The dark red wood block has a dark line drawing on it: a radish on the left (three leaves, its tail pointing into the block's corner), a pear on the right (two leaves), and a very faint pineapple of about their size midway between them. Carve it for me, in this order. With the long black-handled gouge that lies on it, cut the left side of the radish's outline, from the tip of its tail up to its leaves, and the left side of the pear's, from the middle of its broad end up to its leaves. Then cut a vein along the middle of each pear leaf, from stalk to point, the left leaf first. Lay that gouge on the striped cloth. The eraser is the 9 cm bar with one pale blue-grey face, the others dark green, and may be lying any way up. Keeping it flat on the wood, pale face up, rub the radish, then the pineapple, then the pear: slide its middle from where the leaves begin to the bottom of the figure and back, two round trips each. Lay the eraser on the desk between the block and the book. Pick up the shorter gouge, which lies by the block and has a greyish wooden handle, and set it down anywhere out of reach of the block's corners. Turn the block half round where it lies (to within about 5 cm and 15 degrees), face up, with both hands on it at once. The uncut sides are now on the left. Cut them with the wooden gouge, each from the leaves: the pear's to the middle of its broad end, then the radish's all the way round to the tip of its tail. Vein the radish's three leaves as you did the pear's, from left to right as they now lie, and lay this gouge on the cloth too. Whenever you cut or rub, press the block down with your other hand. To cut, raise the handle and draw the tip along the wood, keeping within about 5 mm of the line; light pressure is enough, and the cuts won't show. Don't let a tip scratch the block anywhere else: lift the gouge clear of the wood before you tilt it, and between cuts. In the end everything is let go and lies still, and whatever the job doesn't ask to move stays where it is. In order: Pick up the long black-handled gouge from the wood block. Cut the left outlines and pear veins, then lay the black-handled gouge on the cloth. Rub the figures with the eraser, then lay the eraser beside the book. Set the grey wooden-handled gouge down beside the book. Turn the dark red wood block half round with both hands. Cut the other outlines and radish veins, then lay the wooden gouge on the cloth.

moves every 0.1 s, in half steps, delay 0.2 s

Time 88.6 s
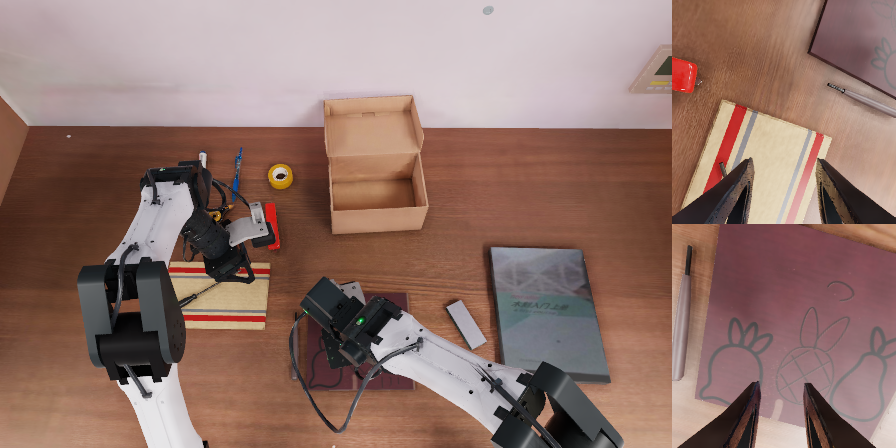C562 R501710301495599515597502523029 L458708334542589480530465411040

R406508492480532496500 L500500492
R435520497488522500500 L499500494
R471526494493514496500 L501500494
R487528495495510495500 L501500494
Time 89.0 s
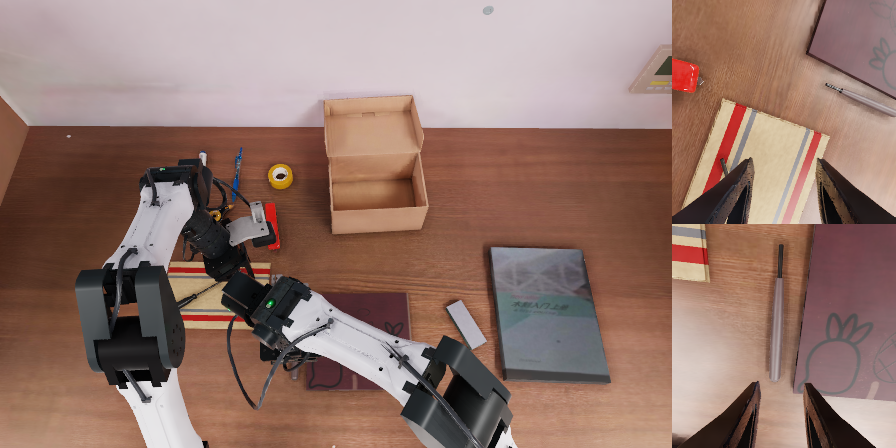C562 R479709298499600501600501507029 L458706334541589481530467411040

R496522499497506493500 L501500494
R501520504497504493500 L501500494
R507518516499502494500 L501500494
R513518525499500494500 L501500494
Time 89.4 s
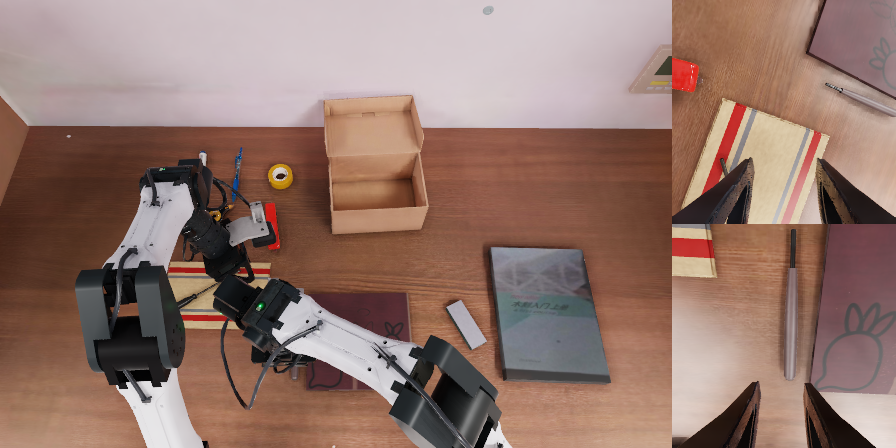C562 R477710297499600499600501502029 L458706333541589481531467411040

R512518523499500494500 L501500494
R511518518499500494500
R509518516499498494500
R507518514499498494500
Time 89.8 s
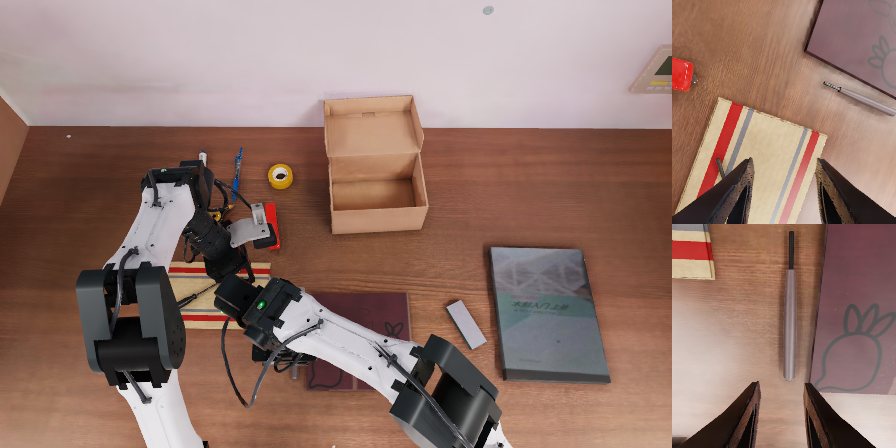C562 R477710297499600498600501501029 L458707333540589480531466411040

R507518514499498494500
R507518514499498494500
R507518514499498494500
R507518514499498494500
R507518514499500494500
R507518514499500494500
R506514513
R504510513
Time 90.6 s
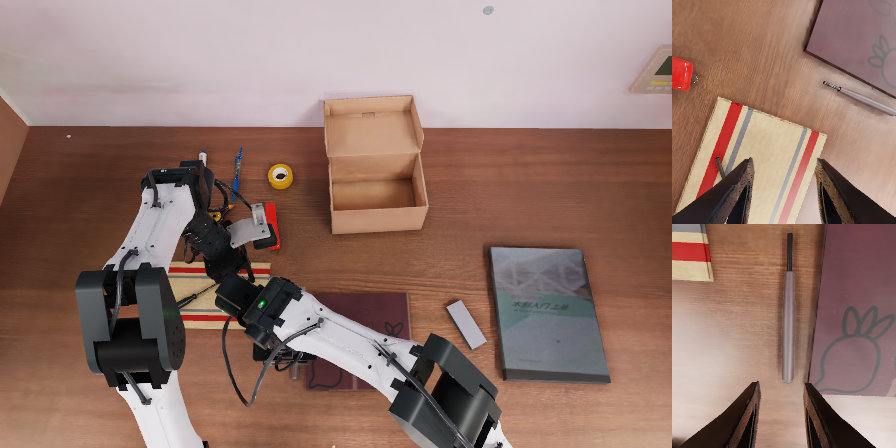C562 R478711297499600498600501501029 L458707333540590480531467411040

R504510511
R504510513
R504510513
R504510511
R502510511
R502510511
R502510511
R502510511
R502510511
R512530513502498490500 L499502504498500498500
R522550511505498487500 L496504507
R524570513505498487500 L498504508
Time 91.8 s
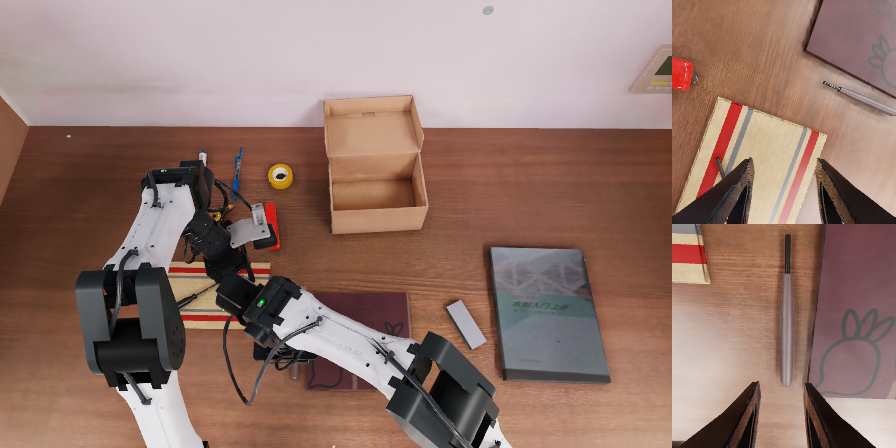C562 R478712298500600498600500501029 L458707333540590480531467411040

R528586512505498487500 L498504510
R527580509503498486500 L498504510
R526566505502498488500 L498504510
R519546506502500490500 L498504510
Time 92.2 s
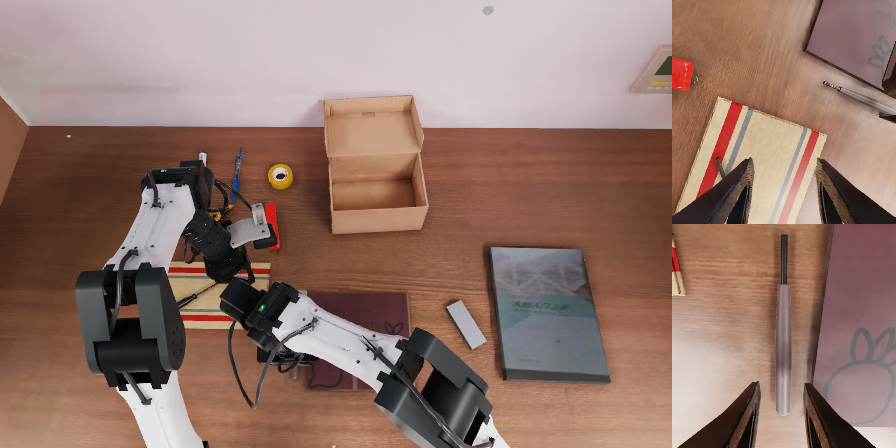C562 R479720299502600499600498502029 L458707333540590480531467411040

R518534503502500492500 L498504510
R516526503502500492472 L498504508
R514520503503500494472 L499506504
R514514503504500493490 L500508500
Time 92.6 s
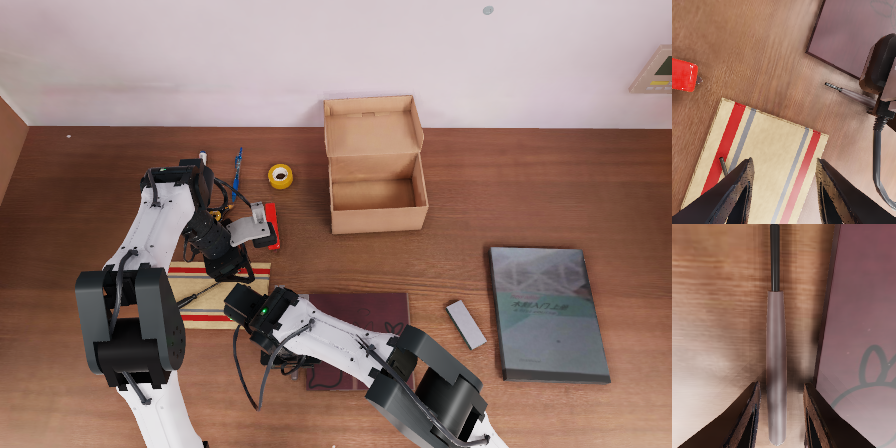C562 R479724299503600499600497502020 L458706333540590481531468411040

R511508504503500494490 L502508500
R507502505505500497490 L502508498
R505496507 L502506498
R500472508506500501490 L502506498
R496450511507502504490 L502506498
R507414518507500504490 L500506498
R515380525509498506490 L500506498
R568400540511488508490 L502506500
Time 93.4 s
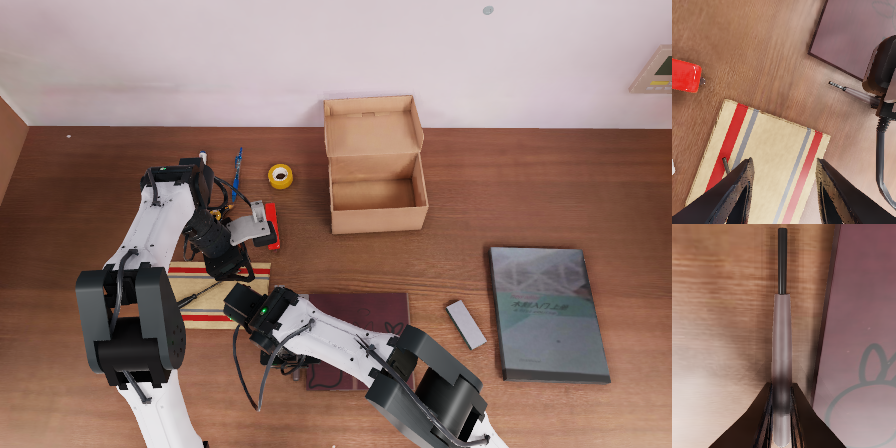C562 R480723298504600498600496503011 L458706334540590481531468411040

R621438550509478506490 L502506500
R670476548505470497490 L502506500
R679498545501462494490 L502504498
R673498542503456496490 L502504498
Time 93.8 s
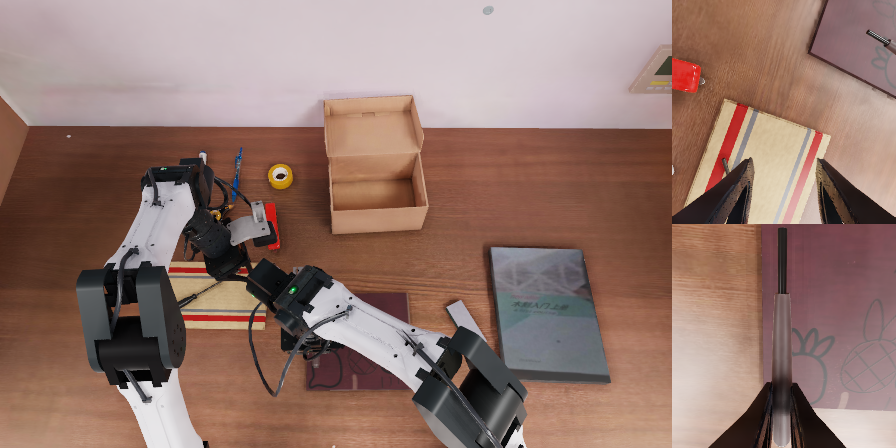C562 R493711303502600500600498505011 L458706334540590481531467411040

R669490541504452499490
R667488541504450499490
R667490541504450499490
R668492537503448496490
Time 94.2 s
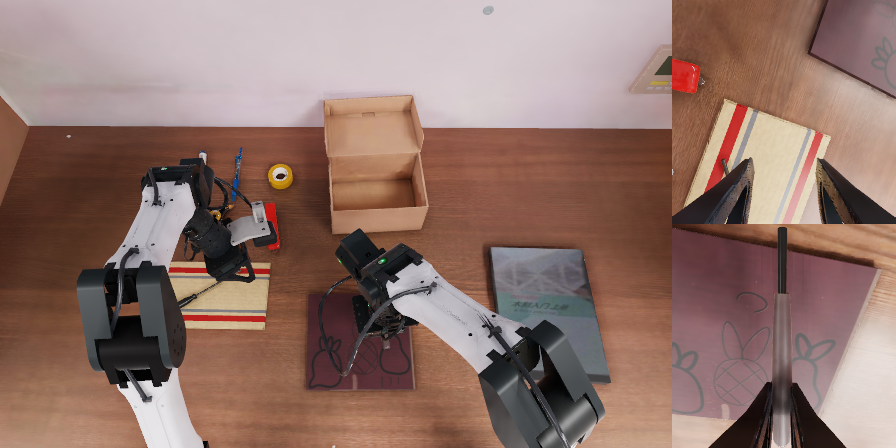C562 R523712311503600498598497518011 L458707334540590481531467411040

R669494533501448496490
R667494543501446496490
R667496551500446498490
R667496553500444498490
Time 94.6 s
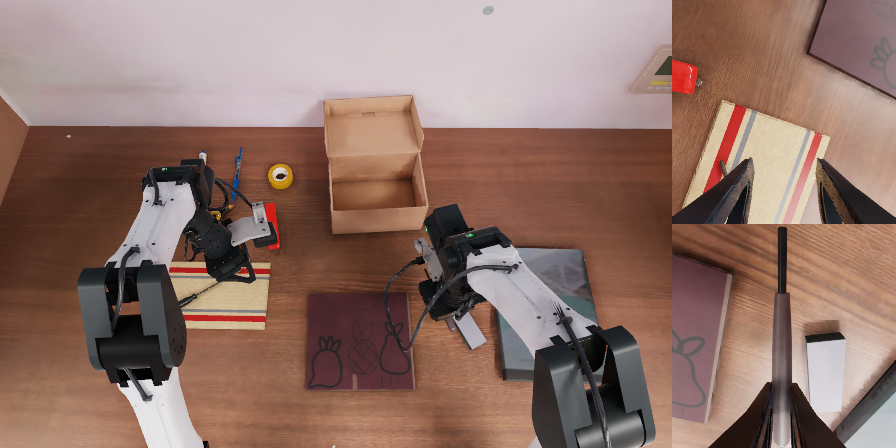C562 R551711318502600498594498534011 L458707334540589480530466411040

R667498553500444498490
R663500542496444497490
R663500542496446497490
R631518538501452496490
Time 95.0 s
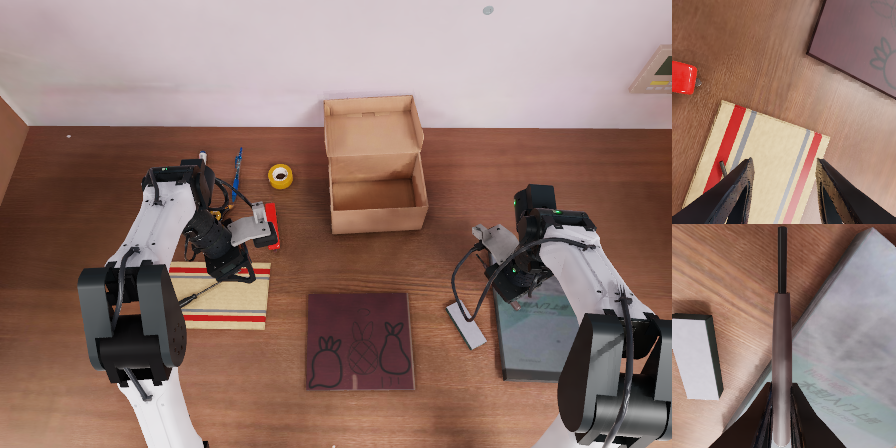C562 R580711327502600500586499550011 L458707334540589480530466411040

R602536532503460496490
R550554506496470499490
R516560491492480500490
R501546486492488500490
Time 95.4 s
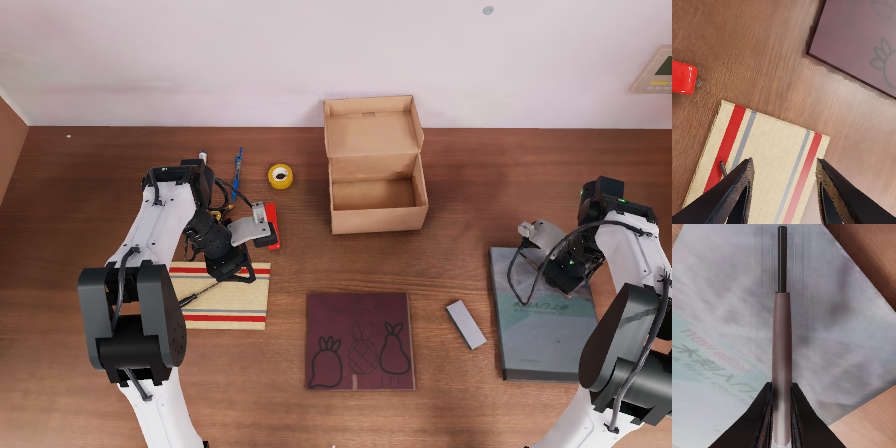C562 R602714331502600500576498564011 L458707334540589480530466411040

R498538481492494500490
R498524487494496501490
R498516491
R497510495498498500526
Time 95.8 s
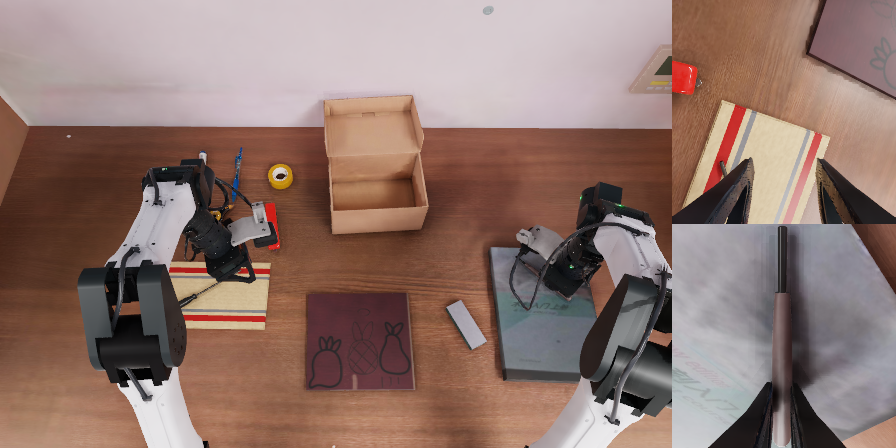C562 R603719332502600499573499569011 L458707334540589480530466411040

R498504502500498498526
R497498506500498498519
R496490507503498496500
R496470511505498497500 L511496498500500498500
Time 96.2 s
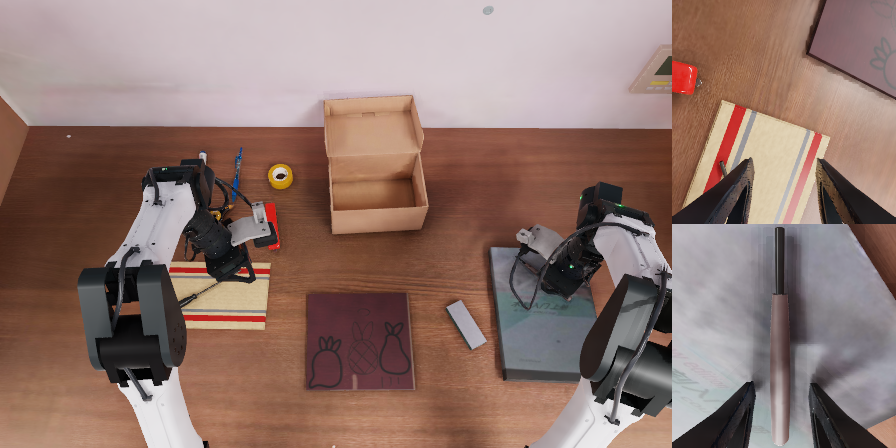C562 R603719332502600499572499569036 L458707334540589480530466411040

R495452513507498495500 L522492494501500496500
R480422508508504500500 L530494494
R465398501510510502500 L540494494
R424422481511530508500 L553496490
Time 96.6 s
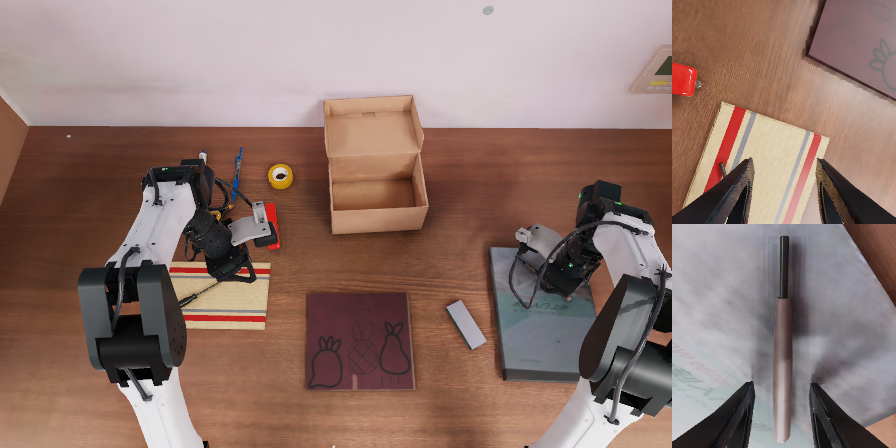C562 R602717332502600498572500569036 L459707334541589480530466411040

R387460462509548514500 L561498490
R357492437504560523500 L574498484
R352504434499568526500 L581494483
R355498439501574527500 L588498489496494499500
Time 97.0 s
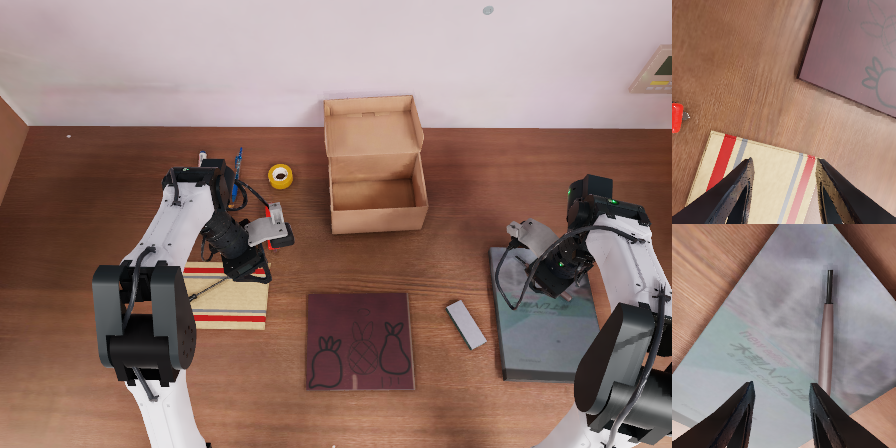C562 R590707327499600501579501561036 L467708334541589479527466410040

R357492441503578525500 L588502499496494499500
R357492439501578527500 L589502501498492500500
R358492435499580528500 L589504501498492500500
R364496437497582526500 L589506495496492499500
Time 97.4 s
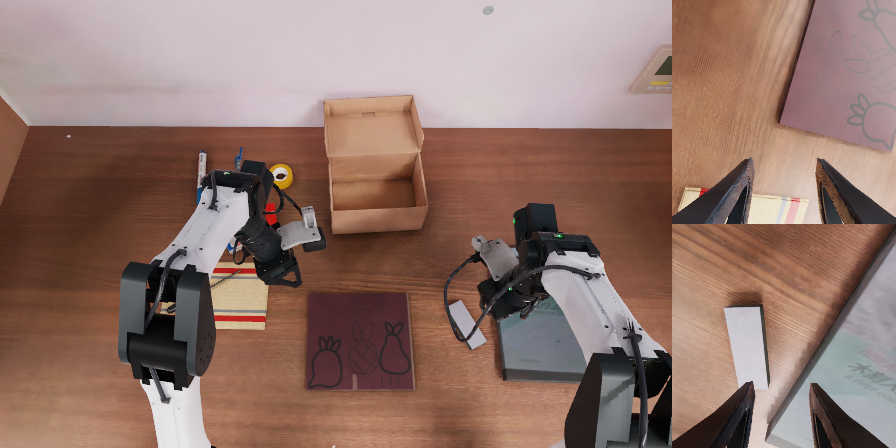C562 R566708316489599504593509535036 L481709332541589478526465410040

R370498438497584524500 L589506495498492500500
R372498436497586524500 L586504497498492500500
R375500433495590526500 L586504497496492499500
R388502427491600523500 L576506497496492499500
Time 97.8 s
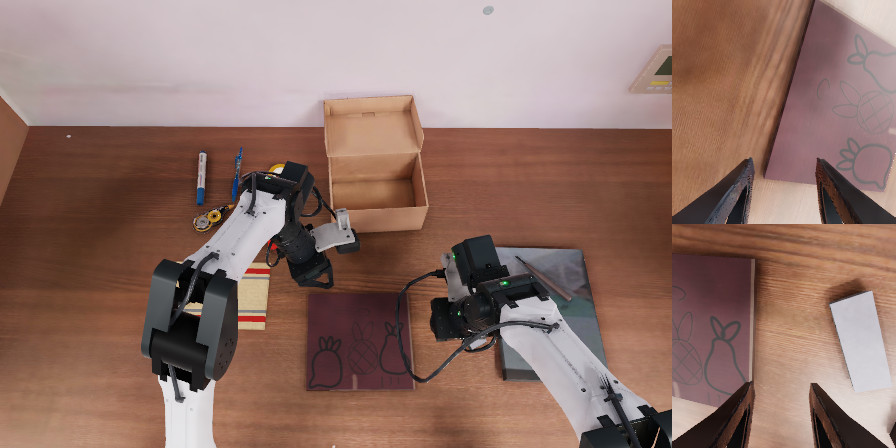C562 R542708307480597512598520505036 L496710331541588478526465410040

R401506425490610518500 L568508497498492500500
R416506430489616516500 L539526489497492506500
R424504442489622514500 L513540484496492511500
R457524449490612508500 L500524488500494508500
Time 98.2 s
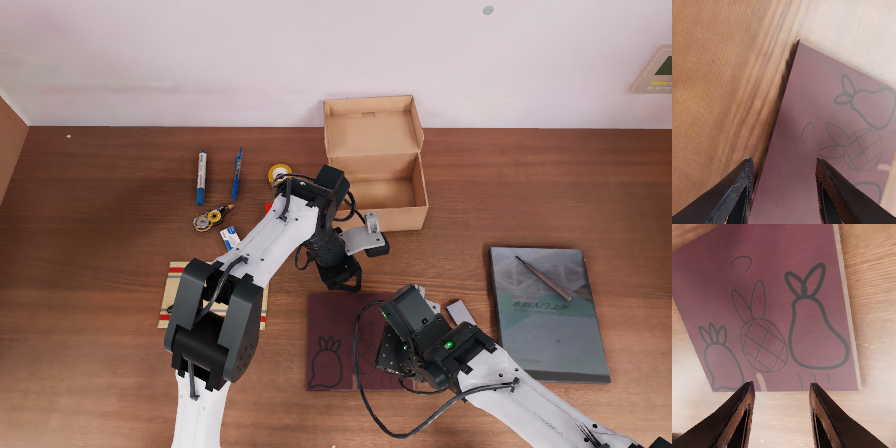C562 R519707294474595518590530469036 L508711330541588477526465410040

R479544453491600502500 L494506489505494507500
R498546477493574503500 L494500491507496505500
R512550490494550501500 L496496491507496505500
R522542502496528499500 L498490491507496505500
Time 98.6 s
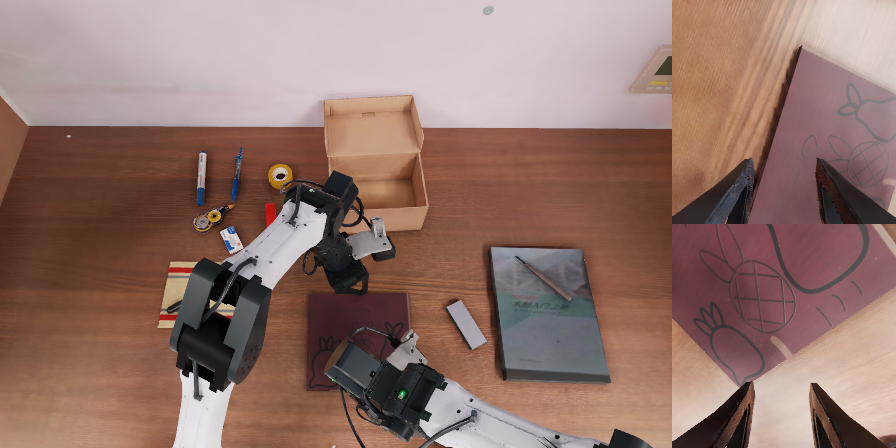C562 R508711283480596521566529431036 L510715330540589478528465411040

R524536505499512496500 L500484492509496504500
R520524504501506494500 L499482496509498504500
R516516501501504494500 L496480497508498502500
R505500507505506497500 L493488505502498498500
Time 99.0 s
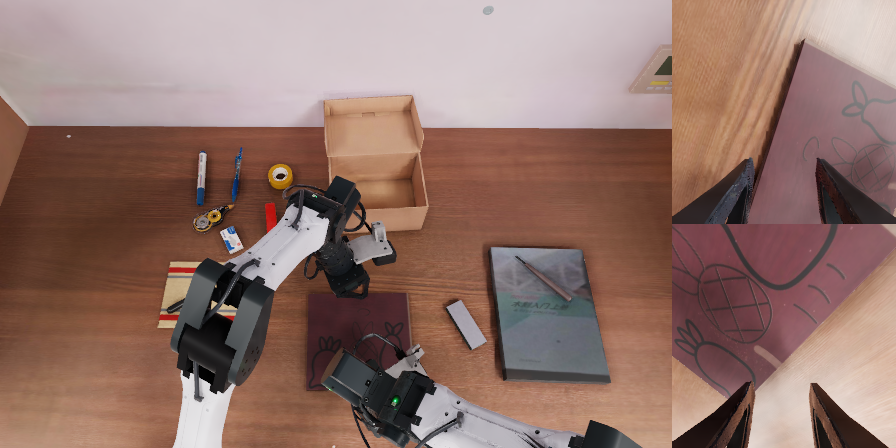C562 R509716282482596522555528422036 L510717329539590479529466410040

R494486511511506498500 L491496513499498496500
R493488513511506498500 L494494511
R495488513509506498500 L498496512
R498490512507504497500 L497498506
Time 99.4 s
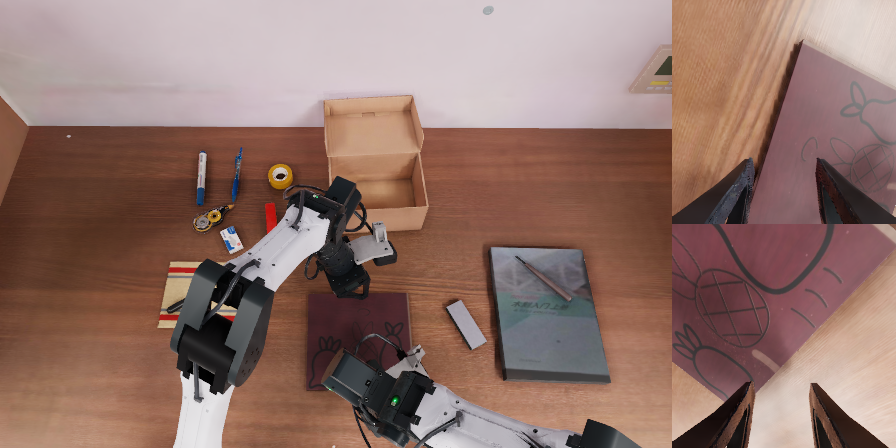C562 R509716282482596522554529421036 L510716329539590479529466410040

R498492510506504499500 L497500504
R498494510506502499500 L497500504
R498494508505502497500 L497500504
R500494508505502497500 L495500503
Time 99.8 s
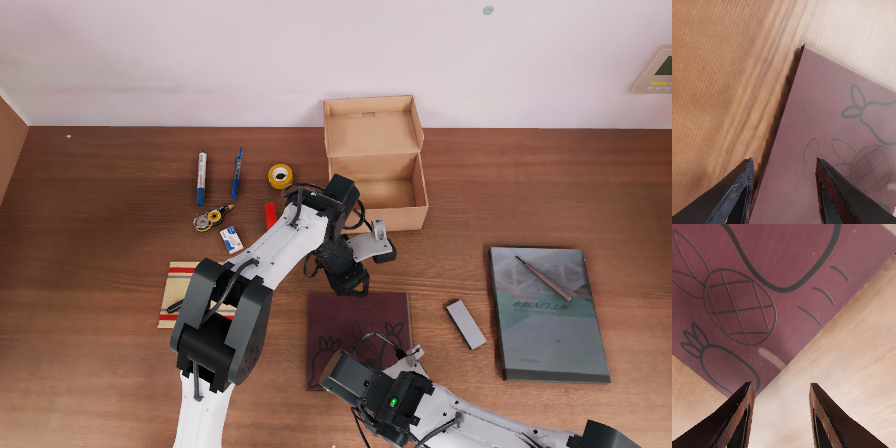C562 R508716283482595524554530421036 L510716329540589479528466410040

R498494508505502497500 L495500503
R498494510506502499500 L497500504
R498494510506502499500 L495500503
R500496508505502497500 L497500504
R500496508505502497500 L495500503
R500496508505502497500 L495500503
R500496508505502497500 L495500503
R500494508505504497500 L495500503
R507516504505504495500 L486524497499496504500
R513538498503502494500 L479546492498494510500
R515552497502502492500 L476558487496494511500
R520556494502502492500 L476562485496494511500
R515542495502502492500 L480550488496494509500
